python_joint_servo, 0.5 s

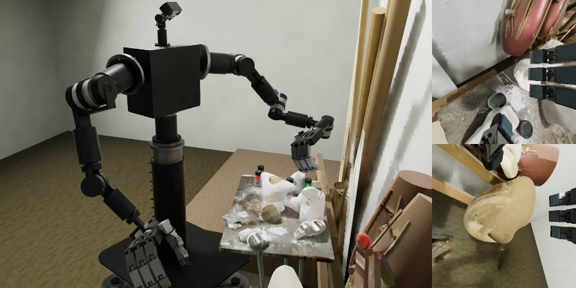R joints 105 -70 -124 -34 96 -93 -15, 524 -481 95, 62 16 -77, -17 98 7, 114, tips -112 -40 144, -161 -173 131, -137 -196 130, -110 -215 123. L joints -86 -39 -118 57 -116 -106 -53, 483 423 148, 31 16 -94, 63 -77 8, 61, tips -112 59 136, -121 129 137, -96 147 135, -72 166 128. Torso joints 55. Base. Head 28 52. Camera 1296 -1177 895, -61 71 -34, 76 65 0
right.servo_j([1.833, -1.218, -2.166, -0.585, 1.669, -1.624, -0.263])
right.gripper.move(0.114)
right.move_thumb(-0.112, -0.040, 0.144)
right.move_index(-0.161, -0.173, 0.131)
right.move_middle(-0.137, -0.196, 0.130)
right.move_ring(-0.110, -0.215, 0.123)
left.servo_j([-1.507, -0.674, -2.054, 0.996, -2.018, -1.858, -0.933])
left.gripper.move(0.061)
left.move_thumb(-0.112, 0.059, 0.136)
left.move_index(-0.121, 0.129, 0.137)
left.move_middle(-0.096, 0.147, 0.135)
left.move_ring(-0.072, 0.166, 0.128)
torso.move(0.055)
base.move(0.000, 0.000, 0.000)
head.move(0.490, 0.906)

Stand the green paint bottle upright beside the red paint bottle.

left.servo_j([-1.803, -0.648, -1.836, 0.712, -1.804, -1.885, -0.884])
left.gripper.move(0.060)
left.move_index(-0.121, 0.128, 0.137)
base.move(0.000, 0.000, -0.002)
head.move(0.488, 0.906)
